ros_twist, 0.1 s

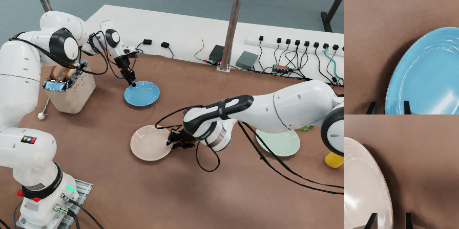R 334 149 26, -10 63 -77, 11 -76 -64, 35. L 660 484 29, -26 -38 -89, -48 -75 46, 35. Camera -185 -17 894, 61 19 -77, 28 -96 -1

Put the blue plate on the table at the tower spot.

right_twist: {linear: {x: 0.000, y: 0.000, z: 0.000}, angular: {x: 0.00, y: 0.00, z: 0.00}}
right_gripper: {position: 0.035}
left_twist: {linear: {x: 0.003, y: 0.003, z: 0.002}, angular: {x: 0.00, y: 0.00, z: 0.00}}
left_gripper: {position: 0.035}
